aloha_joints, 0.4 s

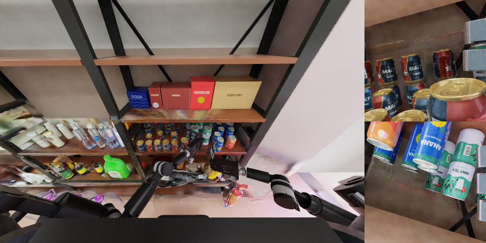R joints 96 -31 -119 -120 -128 -23 80, 478 -276 121, 89 -46 -1, -43 -83 -37, 73, tips -111 -56 137, -129 -137 140, -105 -157 138, -80 -176 130. L joints -96 -103 -79 82 -18 -18 -54, 579 -7 132, 67 73 -13, 70 -55 46, 57, tips -109 58 137, -127 135 134, -93 143 136, -68 160 127. Torso joints 191. Base. Camera 37 1 720, 81 0 -58, 0 -100 -1
[-1.670, -1.791, -1.378, 1.426, -0.317, -0.315, -0.941, 0.50, -0.109, 0.058, 0.137, -0.127, 0.135, 0.134, -0.093, 0.143, 0.136, -0.068, 0.160, 0.127, 1.668, -0.545, -2.076, -2.103, -2.231, -0.394, 1.390, 0.64, -0.111, -0.056, 0.137, -0.129, -0.137, 0.140, -0.105, -0.157, 0.138, -0.080, -0.176, 0.130, 0.191, 0.000, 0.000, 0.000]

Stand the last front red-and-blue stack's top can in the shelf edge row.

[-1.784, -1.677, -1.313, 1.164, -0.410, -0.119, -0.993, 0.49, -0.109, 0.058, 0.137, -0.127, 0.135, 0.133, -0.093, 0.143, 0.136, -0.068, 0.160, 0.127, 1.668, -0.545, -2.076, -2.103, -2.231, -0.394, 1.390, 0.63, -0.111, -0.056, 0.137, -0.129, -0.137, 0.140, -0.104, -0.157, 0.138, -0.080, -0.175, 0.130, 0.191, 0.000, 0.000, 0.000]
